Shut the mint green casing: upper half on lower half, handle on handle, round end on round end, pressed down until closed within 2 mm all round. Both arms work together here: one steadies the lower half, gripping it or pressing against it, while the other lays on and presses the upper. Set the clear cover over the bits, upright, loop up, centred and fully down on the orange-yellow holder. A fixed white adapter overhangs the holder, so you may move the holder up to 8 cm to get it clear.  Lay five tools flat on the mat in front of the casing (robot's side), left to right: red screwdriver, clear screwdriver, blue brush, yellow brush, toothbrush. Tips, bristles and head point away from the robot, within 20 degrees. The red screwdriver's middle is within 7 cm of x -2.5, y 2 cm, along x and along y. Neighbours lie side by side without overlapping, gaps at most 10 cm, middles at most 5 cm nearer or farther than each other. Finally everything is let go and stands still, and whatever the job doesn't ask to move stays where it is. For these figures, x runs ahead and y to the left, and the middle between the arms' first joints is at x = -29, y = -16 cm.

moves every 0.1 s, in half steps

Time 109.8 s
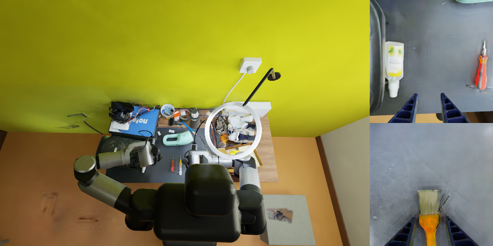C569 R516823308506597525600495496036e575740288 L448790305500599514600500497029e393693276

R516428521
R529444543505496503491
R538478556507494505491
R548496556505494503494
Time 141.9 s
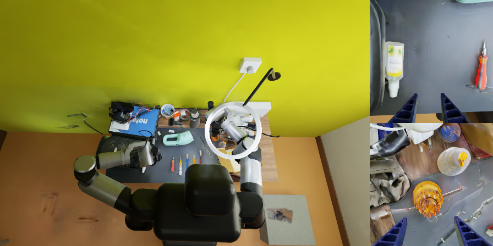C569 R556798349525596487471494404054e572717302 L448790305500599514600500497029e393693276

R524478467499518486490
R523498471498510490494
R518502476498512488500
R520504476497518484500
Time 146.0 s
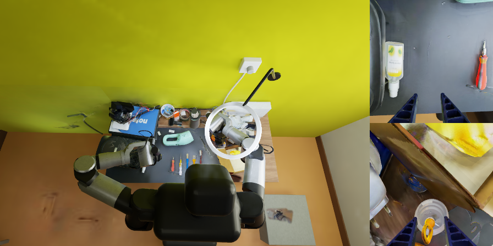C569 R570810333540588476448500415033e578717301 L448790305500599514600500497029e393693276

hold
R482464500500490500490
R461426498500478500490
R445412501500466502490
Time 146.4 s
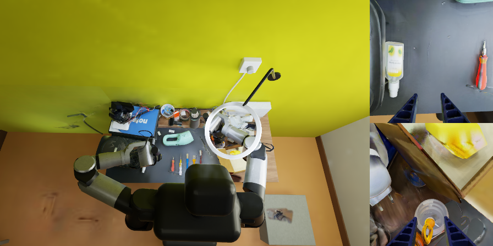C569 R565801333543588480457500410033e579712302 L448790305500599514600500497029e393693276

R443418501500462502490
R463424528500460502490
R480426555500460502490
R492456555502474500490e476456511
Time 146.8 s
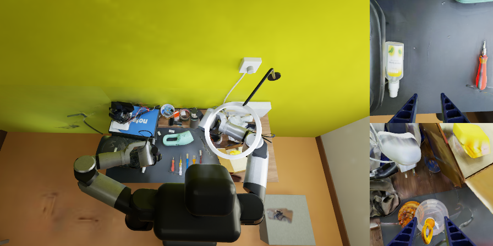C569 R558787340545589492483499401033e577704305 L448790305500599514600500497029e393693276

R496486542502484500490e475472509
R502500530502488498490
R500500522502492498490
R498500519500492500490
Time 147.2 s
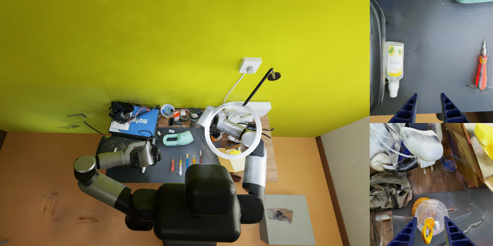C569 R558787346547588496492500400033e573701306 L448790305500599514600500497029e393693276

R499500516500494500490
R501498514500496500490
R498500513500496500490e488486502
R498500513500496500490e486486503
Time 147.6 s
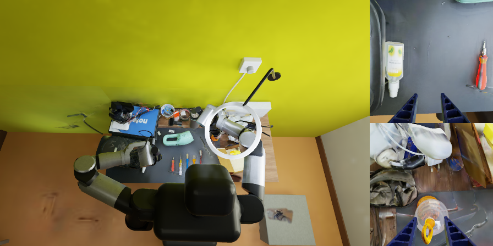C569 R558787348546589498495500400033e571701306 L448790305500599514600500497029e393693276

R500498512502494498490
R500498508
R499498504
hold
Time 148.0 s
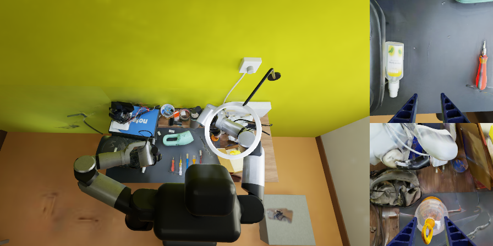C569 R558787350547588499497500400033e570700306 L448790305500599514600500497029e393693276

hold
hold
R498504500
R498510500
R500510500
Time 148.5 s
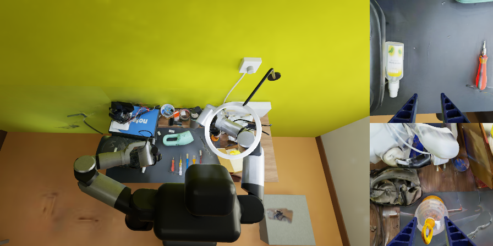C569 R558788350547588499497501400033e569700306 L448790305500599514600500497029e393693276

R502512498
R502512498
R502512498
R502510500
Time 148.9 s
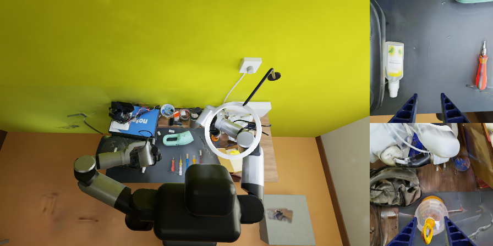C569 R558790350547588499498501400033e569702306 L448790305500599514600500497029e393693276

R502512500
R502514500
R500510498
R500508498
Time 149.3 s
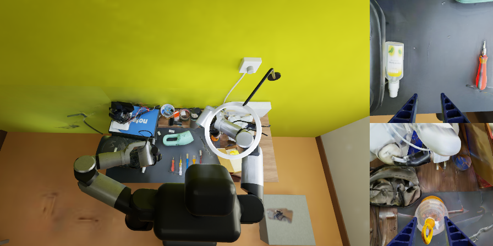C569 R558792350547588499498501400033e568703306 L448790305500599514600500497029e393693276

R502510500
R502514500
R502510500
R502508498
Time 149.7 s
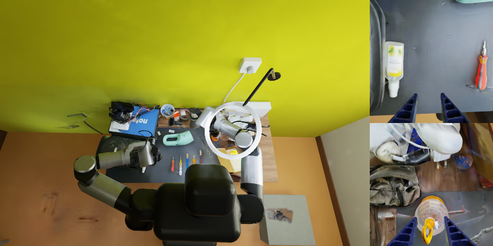C569 R558794350547588499497501400033e568704306 L448790305500599514600500497029e393693276

R502510500
R502514498
R502510498
R502508500
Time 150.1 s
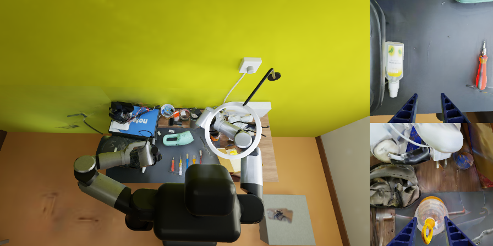C569 R558796350547588499498500400033e567705306 L448790305500599514600500497029e393693276

R500510500
R500514498
R502510498
R502508500
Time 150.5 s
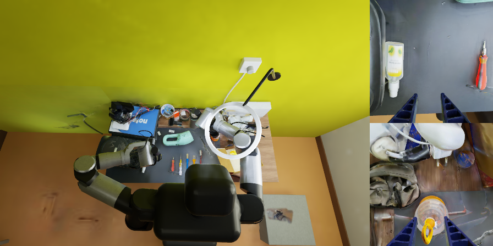C569 R558797350547588499497501400033e566706306 L448790305500599514600500497029e393693276

R502510500
R502514500
R502510498
R502508498
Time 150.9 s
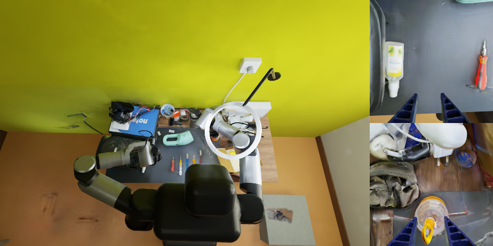C569 R558799350547588499497501400033e566707305 L448790305500599514600500497029e393693276

R500510500
R500510500
R502510500
R502512498
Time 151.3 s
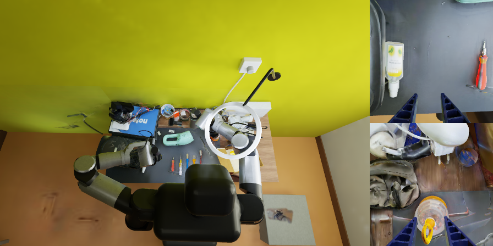C569 R558801350547588499497501400033e565709305 L448790305500599514600500497029e393693276

R502510498
R502508498
R502510500
R500510500
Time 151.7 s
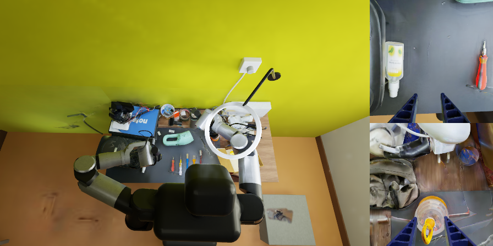C569 R558803350547588499497501400033e564710305 L448790305500599514600500497029e393693276

R502510500
R502512500
R502512498
R500500500
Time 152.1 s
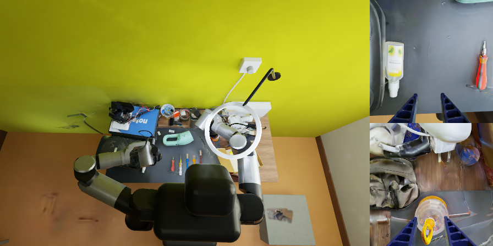C569 R558803350547588499497500400033e563710305 L448790305500599514600500497029e393693276

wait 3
R500502500500500500519
R500502500500500500519
R500500500500500500516
hold
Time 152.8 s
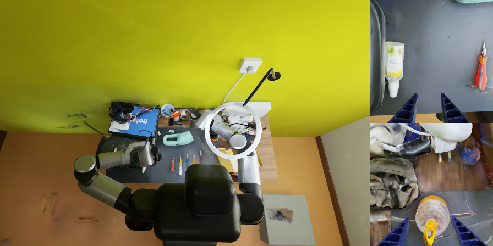C569 R558803350547588499498501400050e563710305 L448790305500599514600500497029e393693276

hold
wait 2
R485472499
R469442500
R462426505
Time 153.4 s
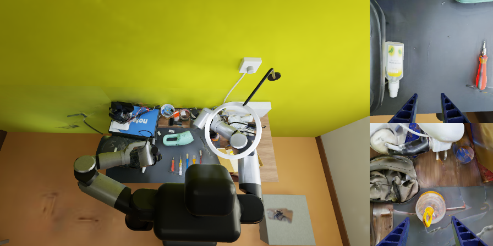C569 R554796350548588499498500400050e563706306 L448790305500599514600500497029e393693276

R464426505
R472424503
R476420503
R488452502
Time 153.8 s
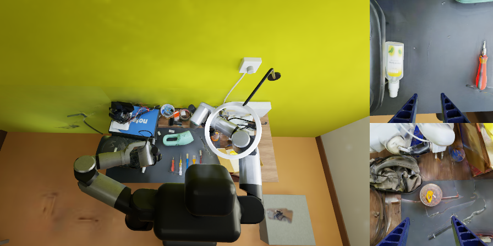C569 R549782350548588499498500400050e562699307 L448790305500599514600500497029e393693276

R495484503
hold
hold
hold
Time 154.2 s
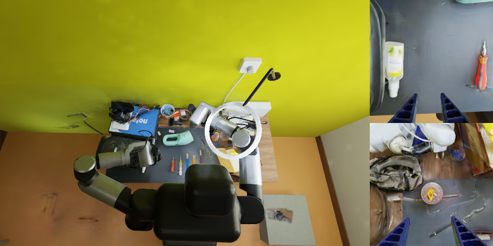C569 R549781350547588499498501400050e562698307 L448790305500599514600500497029e393693276

hold
hold
hold
hold
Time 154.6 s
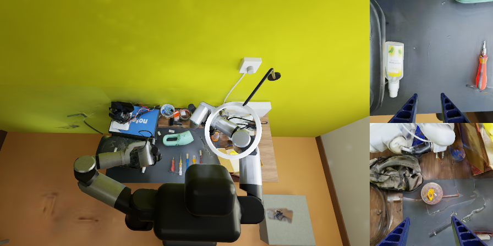C569 R549781350547588499498500400050e562698307 L448790305500599514600500497029e393693276

hold
hold
hold
hold
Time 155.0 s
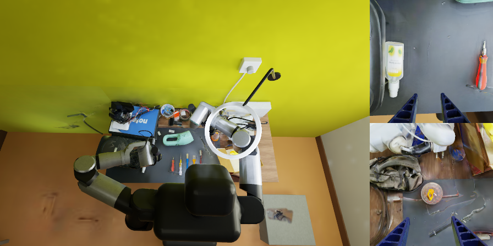C569 R549781350547588499498500400050e562698307 L448790305500599514600500497029e393693276

done
